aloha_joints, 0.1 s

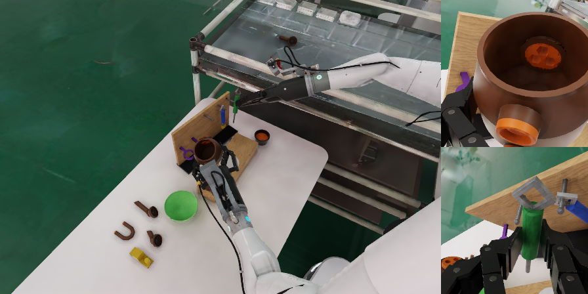R joints 38 -62 -16 78 -94 -34 80, 565 -95 227, 73 56 -39, 11 -67 -74, 15. L joints -37 65 60 -37 -33 55 61, 530 98 190, 86 -49 -10, -43 -83 35, 86. Camera 135 486 928, 40 -46 -79, -75 -66 0
[-0.650, 1.139, 1.051, -0.639, -0.571, 0.957, 1.060, 0.89, 0.658, -1.074, -0.274, 1.361, -1.635, -0.587, 1.394, 0.16]

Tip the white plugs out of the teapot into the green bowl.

[-0.621, 1.159, 1.017, -0.593, -0.620, 0.970, 0.945, 0.84, 0.584, -1.116, -0.274, 1.381, -1.672, -0.489, 1.221, 0.00]
